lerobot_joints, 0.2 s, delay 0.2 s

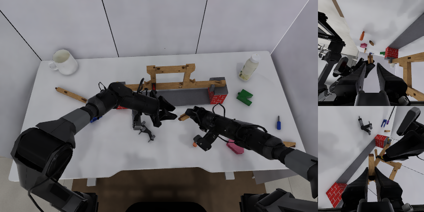R joints 31 84 -34 -59 -19 -61, 294 -75 166, 55 62 -55, 14 58 80, 14. L joints -26 101 -64 -69 52 -86, 290 -7 181, -1 -82 -57, 97 13 -21, 29. Camera -5 23 834, 44 2 -90, 1 -100 -2
{"right_j1.pos": 30.8, "right_j2.pos": 83.5, "right_j3.pos": -33.7, "right_j4.pos": -59.0, "right_j5.pos": -18.5, "right_j6.pos": -60.6, "right_grip.pos": 14, "left_j1.pos": -26.3, "left_j2.pos": 101.1, "left_j3.pos": -64.2, "left_j4.pos": -68.5, "left_j5.pos": 52.3, "left_j6.pos": -85.7, "left_grip.pos": 29}

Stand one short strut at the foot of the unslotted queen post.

{"right_j1.pos": 28.5, "right_j2.pos": 85.3, "right_j3.pos": -37.1, "right_j4.pos": -62.5, "right_j5.pos": -18.3, "right_j6.pos": -60.7, "right_grip.pos": 0, "left_j1.pos": -22.6, "left_j2.pos": 92.9, "left_j3.pos": -61.0, "left_j4.pos": -57.2, "left_j5.pos": 54.2, "left_j6.pos": -75.1, "left_grip.pos": 60}
